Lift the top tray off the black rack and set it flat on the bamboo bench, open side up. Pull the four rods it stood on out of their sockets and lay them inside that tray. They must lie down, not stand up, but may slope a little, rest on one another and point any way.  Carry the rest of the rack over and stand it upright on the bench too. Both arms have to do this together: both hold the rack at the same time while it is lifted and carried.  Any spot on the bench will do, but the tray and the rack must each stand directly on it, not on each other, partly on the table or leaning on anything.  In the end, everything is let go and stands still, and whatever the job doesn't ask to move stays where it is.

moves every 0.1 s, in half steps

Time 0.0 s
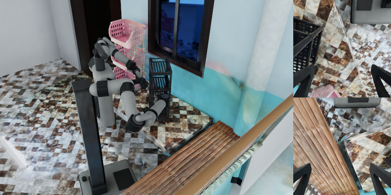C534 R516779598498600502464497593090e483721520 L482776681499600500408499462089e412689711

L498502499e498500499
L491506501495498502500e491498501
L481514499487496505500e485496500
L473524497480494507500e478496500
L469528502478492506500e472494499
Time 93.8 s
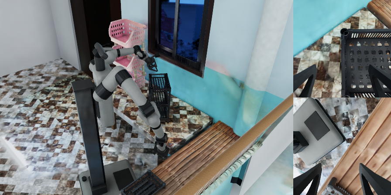C534 R521841580486593533596521483057e498714545 L518765754566575503506499400081e412713715

R555392761539418490500e539476574
R533376751533412488500e534468579
R519366733527408483500e531464582
R504362710517406479500e526458584
R493360685509408473500e519452586
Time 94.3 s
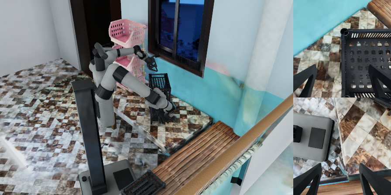C534 R527811637469589533579505561057e505706564 L518765754566575503506499400081e412713715

R486362665502412468500e512448585
R484366643496418464500e505448582
R483372625491426459500e498448577
R484380608489434459500e492450572
R484388595489442459500e488452566
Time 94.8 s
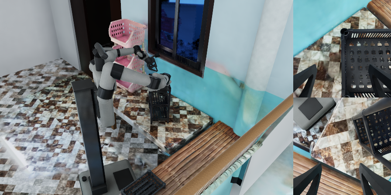C534 R524779668486599509524494597057e506694583 L518765754566575503506499400081e412713715

R487398579489452459500e485456559
R488408566489460463500e485464548
R489424554491470470500e486472540
R490444539495480476500e488478530
R493466523497488486500e493486517
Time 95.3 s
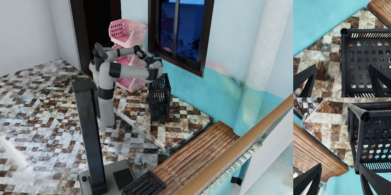C534 R521761682512599501496499600057e503686594 L518765754566575503506499400081e412713715

R498482510498494495500e497494507
R503492503
R504494502
R506494500
R504494500
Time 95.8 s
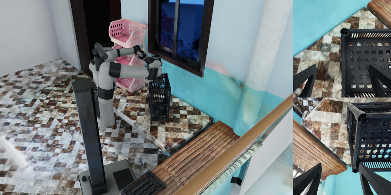C534 R521760682513599501494500600057e502686595 L518765754566575503506499400081e412713715

R504498502
hold
hold
hold
hold
L509530504e510520496
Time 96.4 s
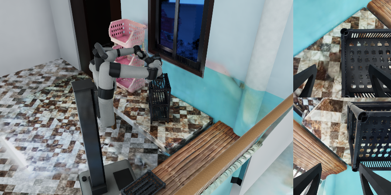C534 R521760683513599501494500600057e502686595 L518765755566575504506500400081e413714715

L524592504500498500500e534554486
L530616491e541566480
L521576470494502500500e525542487
L512512486
L512484503
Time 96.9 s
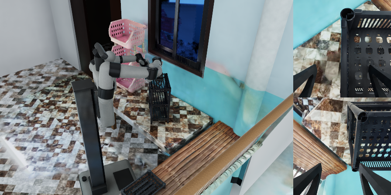C534 R521760683513599501494500600057e502686595 L521783754565576504508498400081e417723712

L508488501
L504494500
L504494500
L504494500
L504494500
L502496501
hold
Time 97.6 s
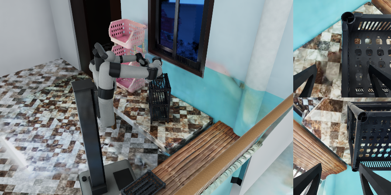C534 R521760683513599501494500600057e502686595 L521782755565576504508499400081e417723712

hold
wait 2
R504508506e500506504
R511532520e497524523
R516562535503500499500e491544542
R510584543e486556555
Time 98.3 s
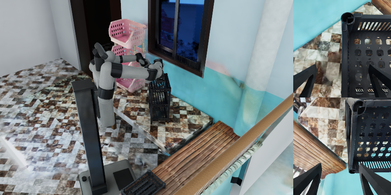C534 R526767687515599501495500600057e501691600 L521782755565576504508499400081e417723712

R500588543e480558559
R488578534500496504500e478550549
R485550522e484532534
R490520513e491514516
R497504507
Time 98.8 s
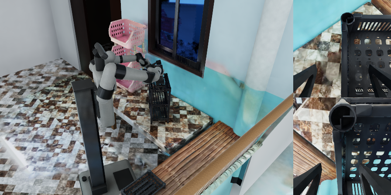C534 R525781692514599501494500600057e498699609 L521782754565576504508499400081e417723712

hold
hold
hold
R500500500500500500460 L501500498500500500460
R499500497500500500460 L502500496500500500460
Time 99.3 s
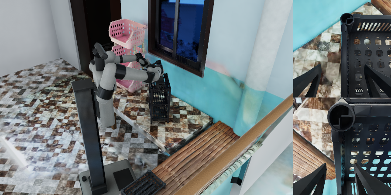C534 R525780692514599501494500600032e498699609 L522782754565576504508499400056e417723712

R499500497500500500460 L501500498500500500460
R499500497500500500479 L497500501500500500460
L497500501499500502471
L501500498500500500489
hold
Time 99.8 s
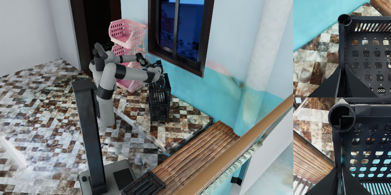C534 R525780692514599501494500600005e498699609 L522781754566575503507499400005e417723712

L497502501
hold
hold
R500490500 L499490502
R500478500 L499478502
R500468500 L499468502
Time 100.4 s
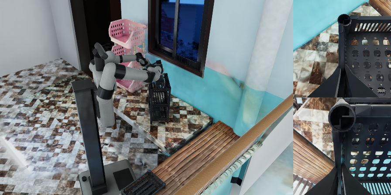C534 R525779692513599501493500600005e498698608 L522780753565576503506498400005e417722712

R504464502 L501460507
R506464502 L502456510
R504476502 L501468509
R504488502 L501482507
R502496501 L502490505
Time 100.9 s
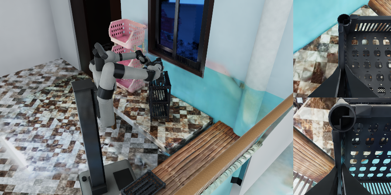C534 R525774692514599501493500600005e499695607 L522775753565576503506498400005e416720713

R502496501 L500492504
R502496501 L502490505
R501496503 L502492505
R501496503 L502492505
L503492503
L501494503
L501494503
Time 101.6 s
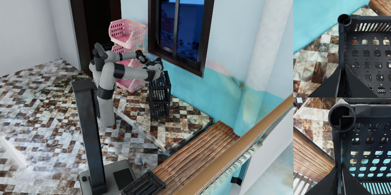C534 R525773692514599501493499600005e499695607 L522775753565576503507499400005e416719713

L501496503
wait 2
R501500487 L505498489
R502500475500504500496 L507498479500502500496
R497502471 L510502470500506500496
R498506469500504500496 L507508468
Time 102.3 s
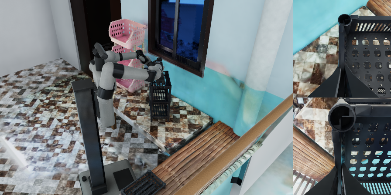C534 R525772689514599502495499600005e500694603 L523773750566575503505499400005e416720713

R498506469 L507508468499504502496
R498506469499504502496 L507508468
R497504471 L509506469499504502496
R497506475 L505506476
R497506475498504499496 L505508476500504500496
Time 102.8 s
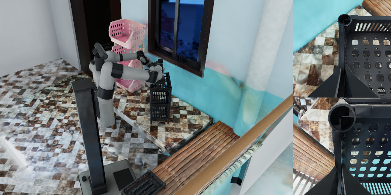C534 R525772682514599501498499600005e503692597 L525773743565576501502499400005e416720713

R497506471 L507506473500506500496
R498506469500504500496 L507510468
R501506466 L509510469499504502496
R498506467500504500496 L508508471
R498506467 L507506466499504502496
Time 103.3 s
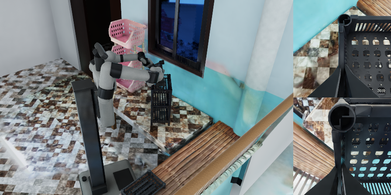C534 R525772675514599501501499600005e504690591 L527773736565576499499500400005e417721712

R498506469499504502496 L509506469500504500496
R497506475 L506508474
R496506472500504500496 L506508474499504502496
R497506471 L507508473
R498506467500504500496 L509506467500506500496
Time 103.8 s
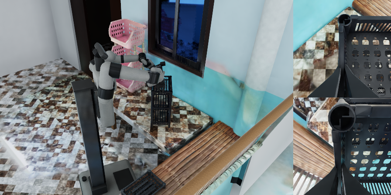C534 R526772669514599500504499600005e505688585 L529773730565576497496499400005e418722712

R498506469 L509506469
R496506468499504502496 L507506468499504502496
R498504467 L509504469500504500496
R496506468500504500496 L509504467500506500496
R498506473 L506506474
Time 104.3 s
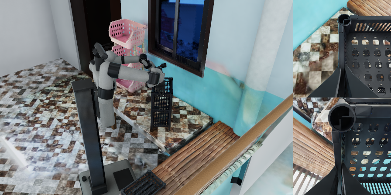C534 R526773662514599500507499600005e505686580 L531774723565576495492499400005e419724711

R498506473500504500496 L509506473
R497504471499504502496 L510504472500504500496
R496506468499504502496 L509506467
R498506469500504500496 L509506469500506500496
R498506469500506500496 L509504467
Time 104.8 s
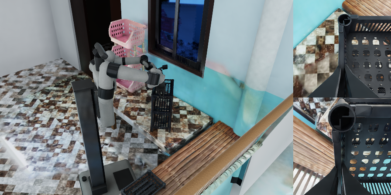C534 R526773656514599499510499599005e504684575 L533774717565576493490499401005e420725711

R498504469 L509504467499506502496
R498504469499504502496 L510504470
R498504473 L509502473
R496506472500504500496 L507504473500504500496
R495508470 L509506469
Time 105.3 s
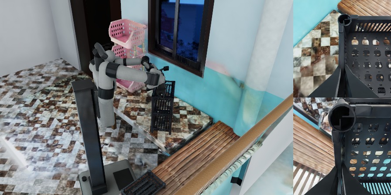C534 R526772650514599499513499599005e504682570 L535774710565576490487499401005e422726710

R496508468499506502496 L509504467500506500496
R496506468 L509504467500506500496
R496504468500504500496 L509502469
R498504467500506500496 L509504467502504501496
R498506467 L511504468500506500496
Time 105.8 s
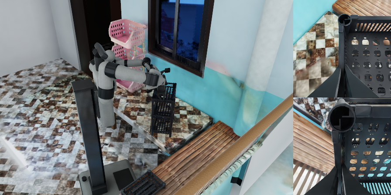C534 R526773643514599498517500599005e503680565 L537774703564576488484499401005e425728708

R498506473 L509504473
R496504472500504500496 L508502471500504500496
R497504471 L509502469502504501496
R496506468500506500496 L509504467502506501496
R496506468 L509504467
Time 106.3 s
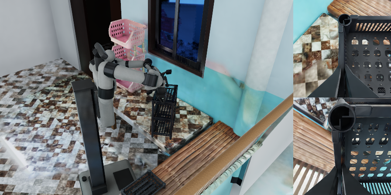C534 R526773637514599498520499598005e501678561 L539774696564576486480499402005e428729707

R496506468499504502496 L509504469500504500496
R498506469 L509504469500504500496
R496506468499504502496 L509504467500506500496
R497506471500506500496 L508504471
R497504471 L508502471
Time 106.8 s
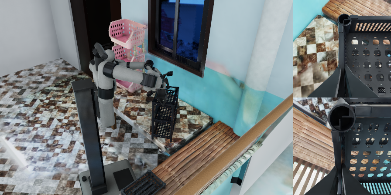C534 R527773630514599497523500597005e499676556 L541774690563576484478498403005e430731705

R497504471502504501496 L509502469500504500496
R496506468499504502496 L509502467500506500496
R498506469499506502496 L510504465500506500496
R498506467 L509504463
R497506466500506500496 L509504463500506500496
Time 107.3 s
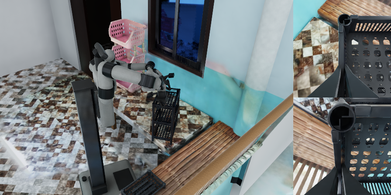C534 R527773624514599496526500597005e497675552 L543774683563576483475499403005e433732703

R497504466 L511502463500506500496
R499504471 L509502469
R499504471500504500496 L509502469500504500496
R495506470 L509504467500506500496
R496506468499506502496 L510504465500506500496
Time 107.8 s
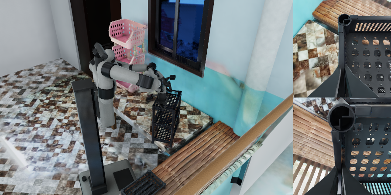C534 R527773617514599496529500596005e495673548 L545774676562576480471499404005e436734701

R497504471 L509504467
R498504469500504500496 L508502464500506500496e514518482
R498506467 L509504463500506500496
R496506468500504500496 L507506466
R494506472 L506504470498504499496
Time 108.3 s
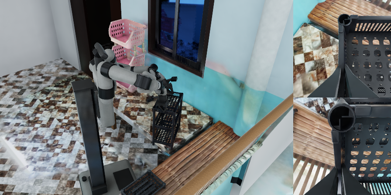C534 R527773611514599496532500595005e492672544 L547774669562576479468499405005e440736698

R495506470499504502496 L507504466498506499496
R498506469499506502496 L507506466
R498504467 L509504463500506500496
R498504467502504501496 L508502464
R498504467502506501496 L508502464500506500496
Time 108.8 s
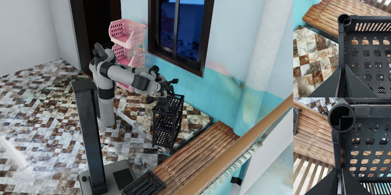C534 R527773605513599495535500594005e489671541 L549774662561576477465499406005e443737695

R498504469 L510502465
R498504469500506500496 L508504464500506500496e515514478
R497504471 L507504466e514516477
R495504470 L507504466497504501496
R497506471500504500496 L507504466499506502496
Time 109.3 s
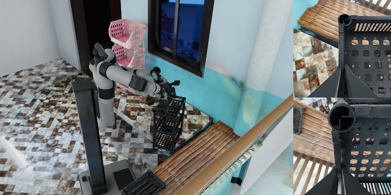C534 R528773599513599495538500593005e486670537 L551774655560576475462499407005e446739691

R496506468 L508504464
R498504469500504500496 L507502466500506500496
R495504470500504500496 L508502464
R495506470500506500496 L507504466500504500496e514512477
R496506468 L508504464500506500496
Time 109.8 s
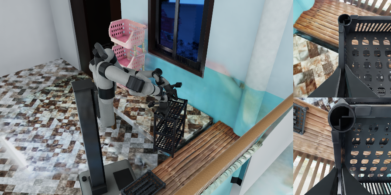C534 R528773592513599495541499591005e483669534 L554774648560576473459500409005e450739688

R495506470 L506506466
R495504470499504502496 L505506467
R496504472 L507502468500504500496
R497506471500504500496 L507502466500506500496
R497506471502504501496 L508504464500506500496
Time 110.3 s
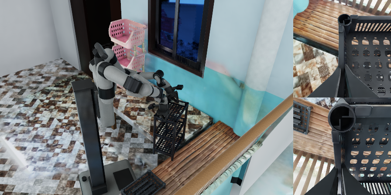C534 R528773586513599494544500590005e480668531 L555774641558576471457499410005e453740684

R498504469500504500496 L508502464
R498504469500504500496 L508502464500506500496
R498504469500506500496 L508502464500506500496
R499504471 L507502466e511508479
R499504471 L507502466501506498496e510508476
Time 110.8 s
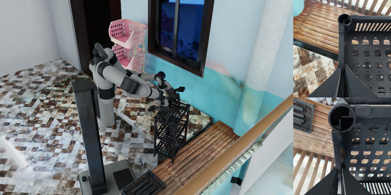C534 R528773580513599494546500589005e476668529 L557774634558576470454499411005e457739680

R497506471499504502496 L506504464
R495506470501506503496 L506506464499506502496
R496506468 L505506461
R496506468500504500496 L507502462500506500496
R497504471 L506502464
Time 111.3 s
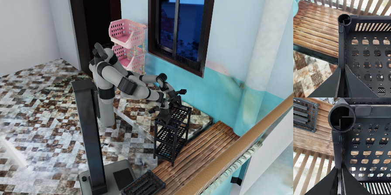C534 R528773574512599493549500587005e473667527 L559775627556576468451499413005e460739675

R497504471500504500496 L508500464498506499496
R499504471 L508500464
R498504473502504501496 L508502464501506498496
R497506471500506500496 L509502463501506498496
R497504471 L509500463499506497496
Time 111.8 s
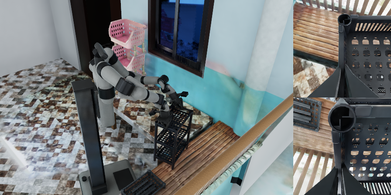C534 R528773568512599493552500585005e471667525 L561775620555576466448499414005e463738671

R497504471500504500496 L509500463498506499496
R498504469502504501496 L507500462498506499496
R497504471502504501496 L507500462
R497504471500506500496 L509500463499506497496
R497504471 L509498463501506498496
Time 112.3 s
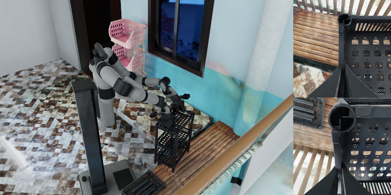C534 R529773562512599492554500584005e468667523 L563775613554576464446498416005e466737667

R499504471500504500496 L508498464501506498496
R497504471502506501496 L506500464501506498496
R497506471 L507500462499506497496
R498506469500504500496 L507500462498506499496
R498504469500506500496 L507500462498506499496
